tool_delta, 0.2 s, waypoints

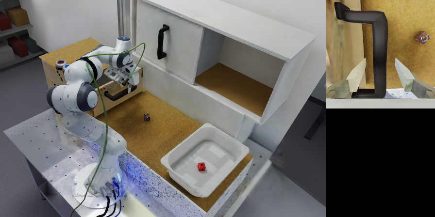R -168 1006 1340, 0 100 0, 75 0 -67, 59. Camera 1177, 4 65 76, 100 -6 0

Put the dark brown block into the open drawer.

R507507460500500501521
